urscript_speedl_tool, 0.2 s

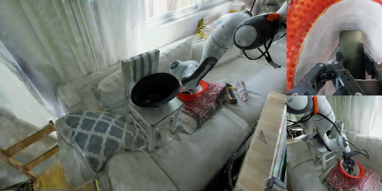R 321 764 818, 48 86 17, 34 -1 -94, 44. Camera 884, -5 69 73, 100 7 0

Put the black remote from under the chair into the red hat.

speedl(in_tool([0.002, 0.000, -0.001, 0.00, 0.00, 0.00]), a=5)
rq_move(245)
